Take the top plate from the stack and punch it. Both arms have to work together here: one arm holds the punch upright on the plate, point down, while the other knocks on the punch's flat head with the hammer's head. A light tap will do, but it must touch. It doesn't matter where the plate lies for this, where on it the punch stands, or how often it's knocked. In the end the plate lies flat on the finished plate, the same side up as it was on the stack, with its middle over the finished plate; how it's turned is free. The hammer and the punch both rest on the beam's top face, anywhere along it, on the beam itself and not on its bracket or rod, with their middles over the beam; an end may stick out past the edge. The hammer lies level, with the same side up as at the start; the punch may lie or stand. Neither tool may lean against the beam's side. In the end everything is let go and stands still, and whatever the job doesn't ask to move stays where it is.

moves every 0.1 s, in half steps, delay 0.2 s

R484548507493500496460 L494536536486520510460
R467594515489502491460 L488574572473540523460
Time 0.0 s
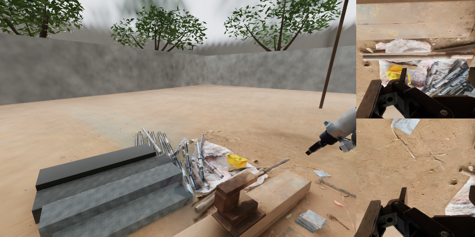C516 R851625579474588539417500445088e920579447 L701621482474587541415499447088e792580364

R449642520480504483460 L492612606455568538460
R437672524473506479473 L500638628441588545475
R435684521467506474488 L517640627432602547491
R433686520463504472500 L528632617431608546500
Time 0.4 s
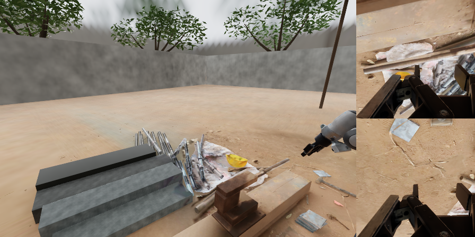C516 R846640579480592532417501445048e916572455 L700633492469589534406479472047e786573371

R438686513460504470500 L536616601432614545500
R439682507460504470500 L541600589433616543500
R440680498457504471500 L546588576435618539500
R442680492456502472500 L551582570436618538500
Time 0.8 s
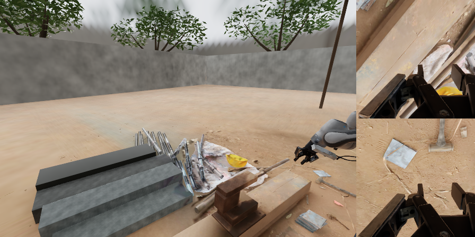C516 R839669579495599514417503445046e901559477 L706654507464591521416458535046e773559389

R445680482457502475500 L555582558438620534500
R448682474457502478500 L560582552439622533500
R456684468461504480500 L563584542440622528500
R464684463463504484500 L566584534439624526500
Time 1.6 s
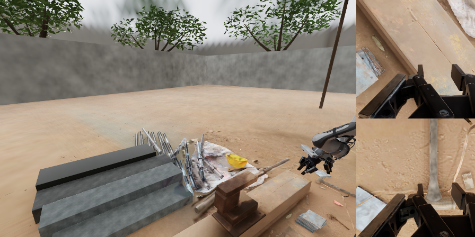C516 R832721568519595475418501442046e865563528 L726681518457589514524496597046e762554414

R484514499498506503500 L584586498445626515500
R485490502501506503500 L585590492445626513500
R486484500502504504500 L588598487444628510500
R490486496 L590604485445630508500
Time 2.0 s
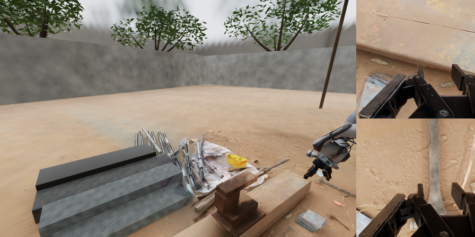C516 R832730567521594471418501443046e859569536 L740695517460590516581526553046e760554426

R494486494 L587620486446630506500
R499488494 L583634488447628505500
R501492494 L553646502454614502500
R505496492 L526652514458600499500
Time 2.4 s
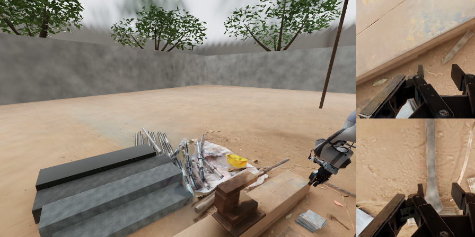C516 R830728568519594472417500444046e859569536 L751709514466593515593535494046e758558439

R507500493 L506614520471566498500
R503500495 L496574518483538497500
L491534518494520499500
L492504516500512500500
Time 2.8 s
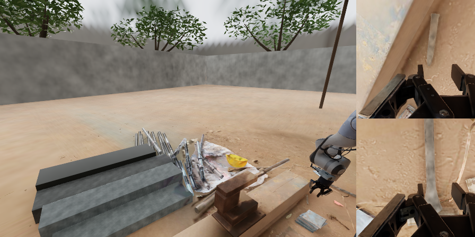C516 R831728566519594472417500444046e860568535 L755728514472596510583529453046e755565456

L493490512502510501500
L495486508502510501500
L495488504502506501500
L494490501
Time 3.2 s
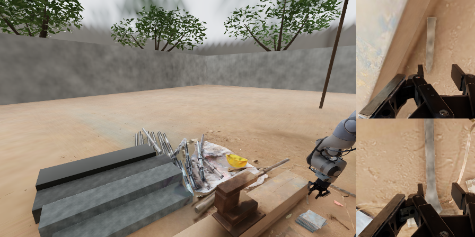C516 R831728566519594472417500444046e860568535 L755730516473596510581528450046e754568461

L494492499
L496494495
L499496494
L501498491
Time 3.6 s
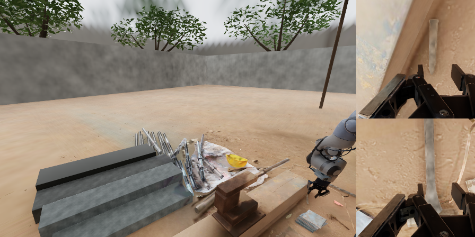C516 R831728566519594472417500444046e860568535 L754729517472595511581529449046e754567460

L501500491
L501500494
hold
hold
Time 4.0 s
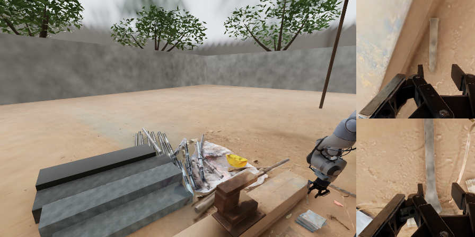C516 R831728566519594472417500444046e860568535 L754729516473595511581529448046e754567460

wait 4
L494528501
L489556503
R508530491 L487572506500498500494
R515556484 L489584510498496499494
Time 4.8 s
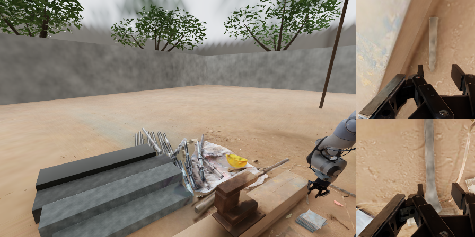C516 R831728567519594472417500444046e860568535 L753729515472595512580530448046e753568461

R518572478 L495578516499498497491
R520580475 L500568519
R518570478 L503554518501498498495
R515558484 L504542517
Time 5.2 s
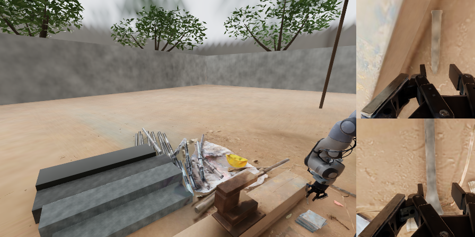C516 R832733565518594472417500444046e858570537 L751736515473596511580529447037e752572466

R511540490 L505534515
R508528495 L505528515
R506518499498498499493 L504528512500496500494
R506514499500498500493 L504528512500496500494
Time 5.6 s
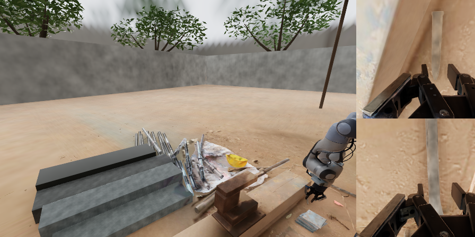C516 R833740563518594471417500445046e856574541 L750739515473596511580529447035e751574469

R504512500500498500489 L503530511500496500491
R504512500500498500495 L504530509
R506512499498498499490 L504530509500498500495
R506512499498498499494 L504530509
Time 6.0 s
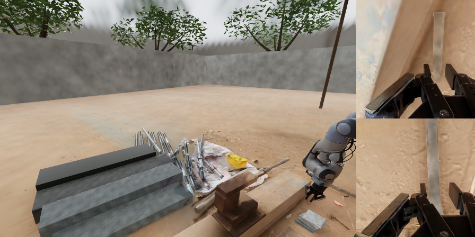C516 R833740563518594472417500445035e855574541 L750739516473596511580529448026e751575469

R506512499498498499466 L505530510500498500474
R504510500500498500471 L505528510500498500476
R502508504500498500472 L505528510500498500476
R501506503500498500483 L505526510500498500492
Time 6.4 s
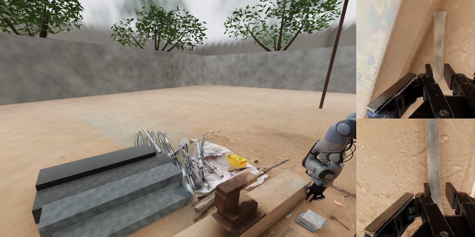C516 R834741562519594471417500445018e855575542 L750740516473596511580529448007e751575470

R501506503500498500483 L506526509
R501506503500498500483 L505524508
R500500500500500500490 L500500500
hold
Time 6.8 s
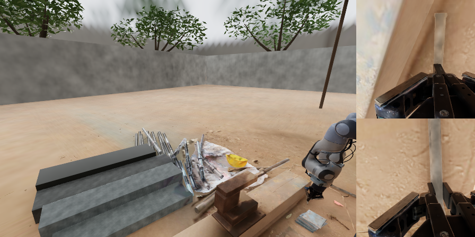C516 R834741562519594471417500445018e855575542 L750740516473596511580529448000e751575470

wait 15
L501498498499500494526
L502496497499500487526
L502498497497502482526
L500500493496502481512
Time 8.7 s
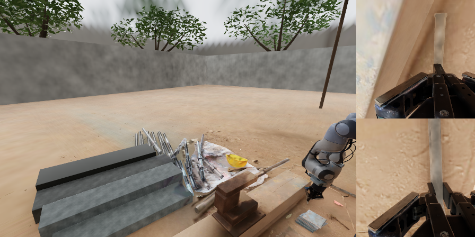C516 R834741562519594471417500445018e855575542 L750740517475596511581528448013e750575470

R500500500500500500514 L495508492495502482500
R500500500500500500507 L495514492494502487500
R500502500500500500507 L498518492495500490500
L500520496494500494500
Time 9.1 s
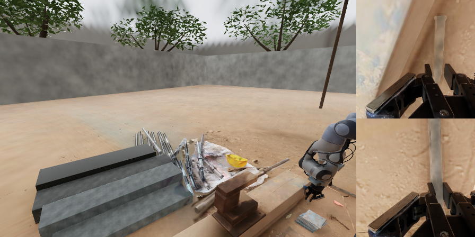C516 R834741562519594471417500445024e855575542 L750740516483598511582521447026e747576470

R499504502 L503518499
R499504502 L501516503
R499504502 L502514504
R499504502 L501512503
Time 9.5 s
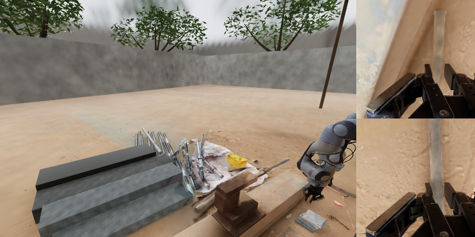C516 R834741562519594471417500445025e855575542 L750742516485598510583518447026e746577471

L501512503
R499502502 L501510503
L501510503
L501510503
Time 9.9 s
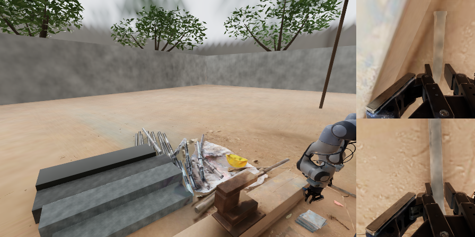C516 R834742562519594471417500445025e854576543 L750743516485598510583518447026e745578472

L501508503
L501506503
L501506503
L500506500
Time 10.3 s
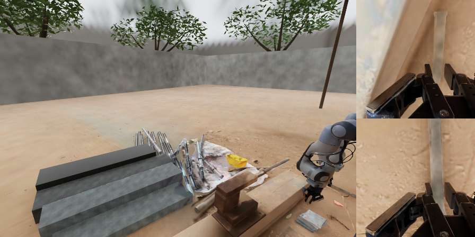C516 R834742562519594471417500445025e854576543 L750743516485598510583518447026e745578472

L500506500
L500506500
L500506500
L500506500
L500506500
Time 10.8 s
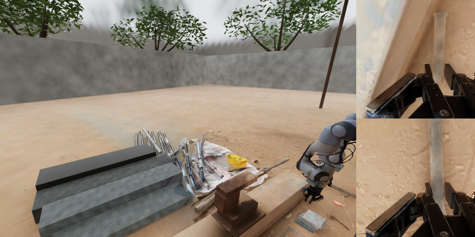C516 R834742562519594471417500445025e854576543 L750743516485598510583518446026e745578472

L500506500
L501506498
L501506498
L501506498
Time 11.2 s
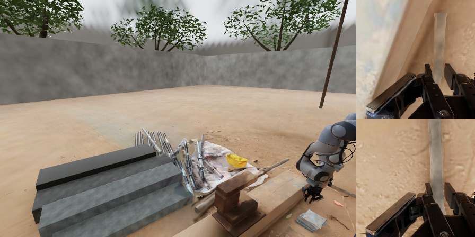C516 R834742562519594471417500445025e854576543 L750743516485598509583517446026e745578472

L501504498500500500493
L501504498500500500493
R500500500500500500476 L501504498500500500474
R500500500500500500476 L499502497500500500480
R500500500500500500476 L499502497500500500481
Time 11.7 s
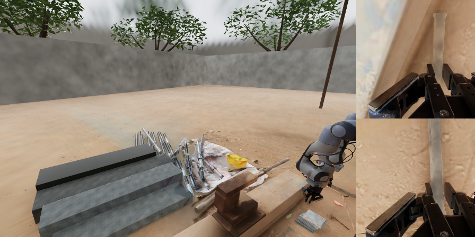C516 R834742562519594471417500445024e854576543 L750743516486599509583517446018e745579472

R500500500500500500482 L498502499500500500486
R500500500500500500482 L499502497500500500486
R500500500500500500482 L499502497500500500486
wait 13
L509476482
L519452467
L530424448499480502490
L539396430498460503490
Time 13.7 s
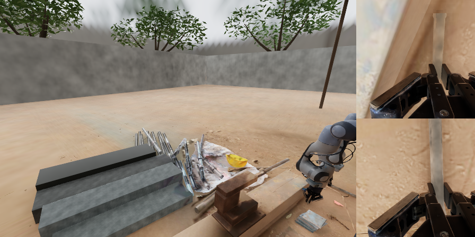C516 R834742562519594471417500445018e854576543 L751743515486599509584516448014e746577470

L534384431497428508490
L519382436496406514490
L508390439492388516490
L501402442491376518490
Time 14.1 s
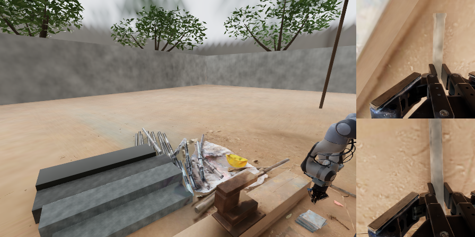C516 R834742562519594471417500445018e854576543 L757735510486599500596514475014e749571464

L499414445488368519490
L498424447487364520490
L496430450483364520490
L493434458480364521490
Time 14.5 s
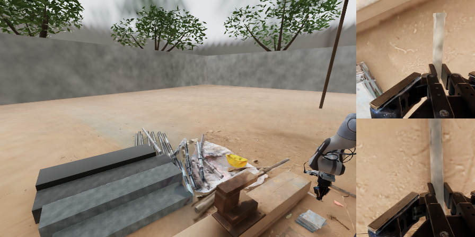C516 R834742562519594471417500445018e854576543 L759726502486597481590521537014e753564455

L490438463477366521490
L489442465476366520490
R500464500 L487446464471366520490
R500428500 L483448463466366516490
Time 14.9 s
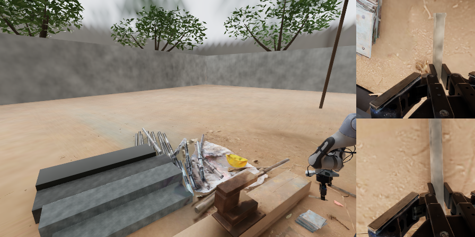C516 R834742562519594471417500445018e855575542 L759720496501592460537537585014e752563452

R498374499 L480452464463368514490
R497322498 L479458466459368512490
R480284483503508499490 L478464467455368507490
R466266464504518500490 L480468468450368504490
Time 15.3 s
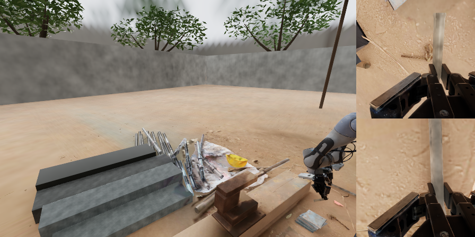C516 R834736563520593470417500445018e858571537 L756715491524585453482551584014e749563452

R433292427505540496490 L481472469446370499490
R405326400504558493490 L482474472445372494490
R381378381502574489490 L483476475444374488490
R368416375497584489490 L483476475441374484490
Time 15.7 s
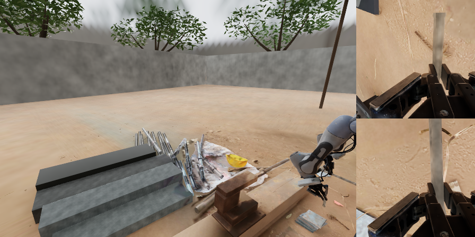C516 R824708558517593468409502458018e867560521 L753713487555574461438568540014e741564451

R363440376491594485490 L481474474438376478490
R360450384486600484490 L483474470438376471490
R353446391478606482490 L486472470440378464490
R346446396473610483490 L486472470441380458490
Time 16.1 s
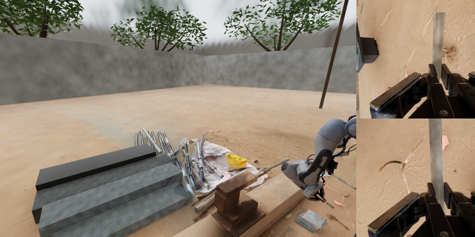C516 R804700538507592461400509503018e868557512 L748712484580559487440577477014e731567450

R340446397462610481490 L485470472444382450490
R337448395456608480490 L484468473448382444490
R334448396447604476490 L483466475452384437490
R332450395439602476490 L481466474457384433490
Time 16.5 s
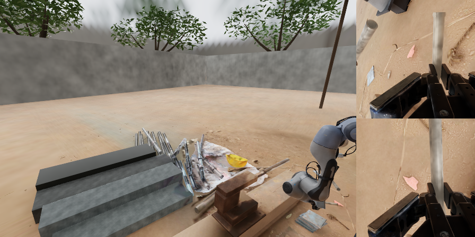C516 R780694519488583446423526558018e863559512 L742711479586539532494570429014e719571445

R330448395432594474490 L478464475464386425490
R328448394425588472490 L474464474469386421490
R325446395421578472490 L468464473478386415490
R325442392417570471490 L464464470486386413490
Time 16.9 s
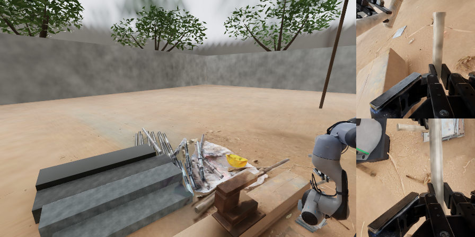C516 R760691504470569434458552574018e856562514 L737710475569525568551551430014e709576438

R323438391413558473490 L454466464496390412490
R321434390410550474490 L446468459503392412490
R319430389413540476490 L441488456506424438490
R317428392415534477490 L439508454506454461490
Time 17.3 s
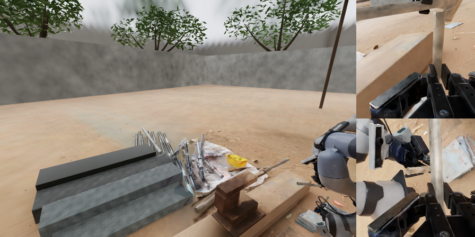C516 R738688487455548424491582557018e844570519 L729709469528510596594516471014e696585428

R327426399428524483490 L455528474506480480490
R337424407439518488490 L468538494506492487490
R356424421457512497490 L486520510506498490490
R370424432471508501490 L499502521508500491490
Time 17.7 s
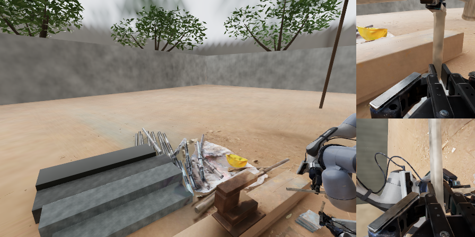C516 R717686471449528419509596527018e832581522 L722715460509508599599504491014e688596418

R405430459482506503490 L503484521508500491490
R436434481486506503490 L502474520507498493490
R460438496486506503490 L500468519506498494490
R472442506488506504490 L500466519506498494490
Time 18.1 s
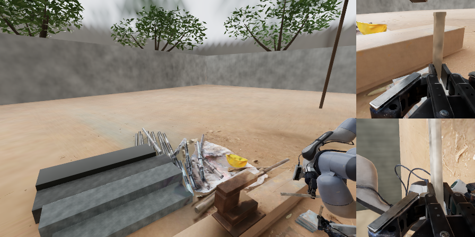C516 R704684461448523418511597520018e825589520 L722719460510507599599502489014e685602419

R476442508489506503490 L501470517506498494490
R477442507489506503490 L503476514
R480446506489504503490 L502482508
R491458504492502502490 L500486504
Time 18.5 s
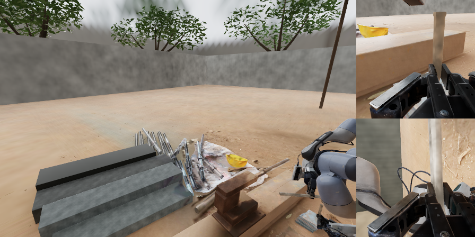C516 R702682462447521418511598518018e824589520 L722717462510504599600500490014e685602419

R500474500 L498490503
R508488498 L497494501
R509496496
R510502495 L502504497
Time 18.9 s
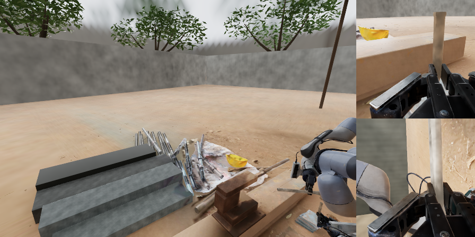C516 R699677463445518418510598515018e825589521 L721715463509503600600500491014e686600419

R509502496 L502508497
R508502498 L503508495
R506500499 L502506497
L502506497
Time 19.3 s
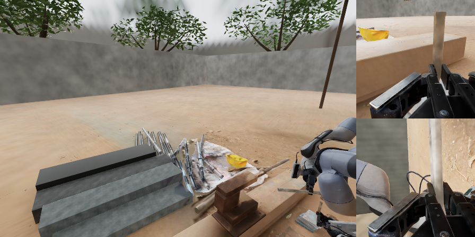C516 R700677462446517418510598514018e825589521 L721715463509504600600500491014e686599419

L501504498
L501504498
hold
R498502503
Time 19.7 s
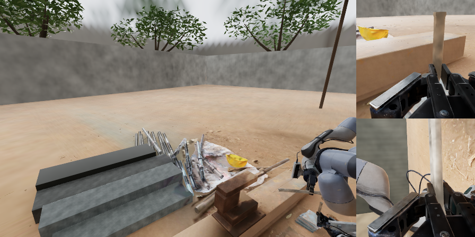C516 R700676462446518418510598515018e825588521 L721715463509504599600500491014e686599419

R499504502
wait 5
R498506503 L501516498
R496512507 L500528500
R494526510 L498538499
R494536510 L499544502
R494550506 L500542504
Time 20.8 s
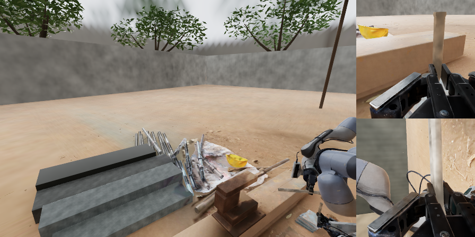C516 R700677463446518418511598515018e825588521 L722717462509505599600499491014e685602419

R493560500 L499538506
R490564496 L499532506
R487566494 L499526506503500507490
R484562495500498507490 L497516505503498507490
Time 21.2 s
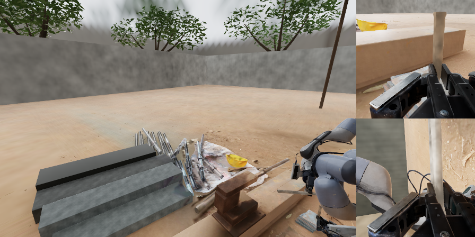C516 R702683465446519418512598514018e824591522 L722722462510505599599497490014e683606419

R483560494500498507490 L497514505501498506490
R483554494501498506490 L497514505501498506490
R483548494 L497514505501498506490
R484534495 L497514505501498506490
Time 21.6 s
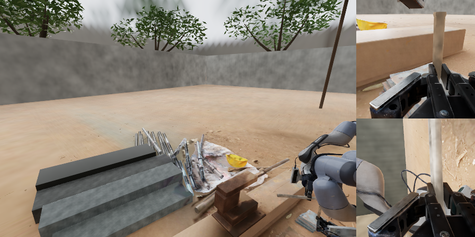C516 R702691465446518418512598514018e821595523 L722723462510505599599497490014e683608419

R484524495 L497514505501498506490
R487520494 L497514505501498506490
R490520494 L498514503
R490520494 L498514503
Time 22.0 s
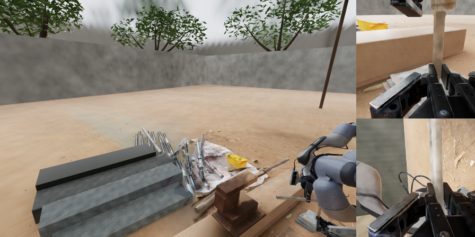C516 R701693465445518418512598513018e820598524 L722723462509504600600498491014e682608419

R490520494 L497514501
R492520495 L497514501
R493520496 L497514501
R498520499 L497514501
